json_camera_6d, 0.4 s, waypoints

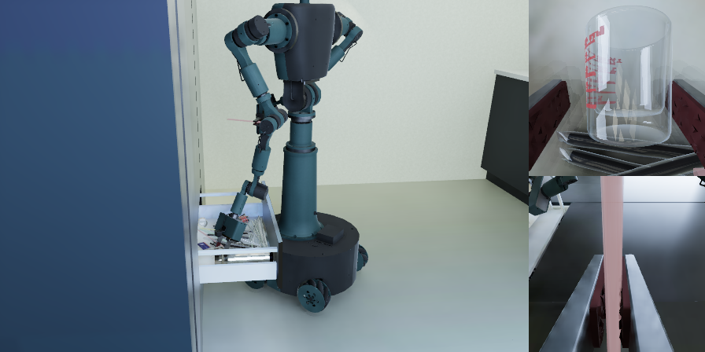R -42 -257 2234, -33 32 -89, 1 -94 -35, 5. L -176 300 1857, -37 93 -5, -56 -18 81, 55. Base. Camera 943, 0 -94 -34
{"right": {"position": [-0.042, -0.257, 2.234], "rotation": [0.946, 0.118, -0.303, 0.007, -0.938, -0.345], "gripper": 0.005}, "left": {"position": [-0.176, 0.300, 1.857], "rotation": [-0.744, -0.323, -0.585, -0.559, -0.179, 0.809], "gripper": 0.055}, "base": [0.000, 0.000, 0.000]}

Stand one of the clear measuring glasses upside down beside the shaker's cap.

{"right": {"position": [-0.042, -0.257, 2.234], "rotation": [0.944, 0.122, -0.306, 0.009, -0.938, -0.348], "gripper": 0.003}, "left": {"position": [-0.175, 0.300, 1.862], "rotation": [-0.722, -0.408, -0.558, -0.547, -0.156, 0.822], "gripper": 0.055}, "base": [0.000, 0.000, 0.000]}
